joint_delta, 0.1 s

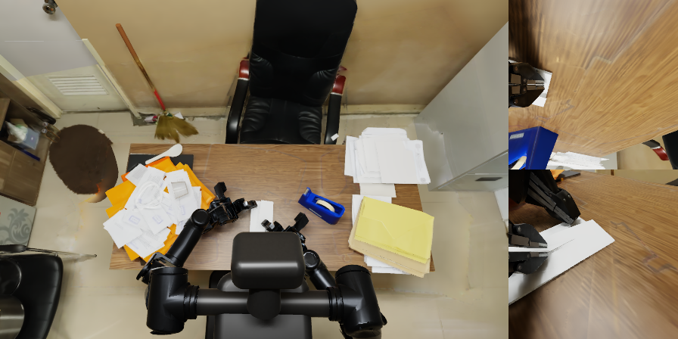R joints 22 -19 28 -106 -92 12 -32, 292 -27 30, 51 49 -71, -51 -49 -71, 5. L joints -4 22 -28 -82 99 39 21, 380 25 24, 34 -68 -65, 29 -59 76, 1. Camera 40 23 1342, 36 0 -93, 1 -100 0

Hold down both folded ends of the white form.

R496504502503501500504498 L500500500500500500500502
